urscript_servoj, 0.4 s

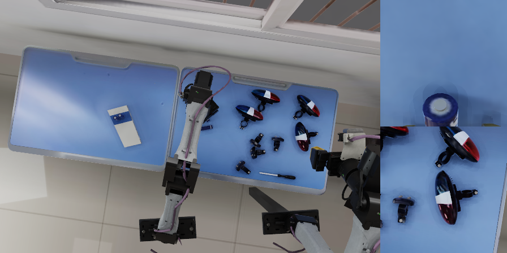R joints -12 77 98 -82 -5 -10, 279 -276 305, 48 -2 -87, -2 -100 1, 94. L joints -17 142 120 -77 14 -53, 412 66 13, -20 -18 -96, 60 -80 3, 34. Camera 333 132 1217, 4 -1 -100, -5 -100 0
servoj([-0.2174, 1.3439, 1.7122, -1.4380, -0.0851, -0.1790]) # right
rq_move(0) # right
servoj([-0.2926, 2.4709, 2.0996, -1.3453, 0.2362, -0.9167]) # left
rq_move(164) # left

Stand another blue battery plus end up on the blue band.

servoj([-0.2933, 2.4716, 2.1009, -1.3455, 0.2086, -0.9236]) # left
rq_move(160) # left
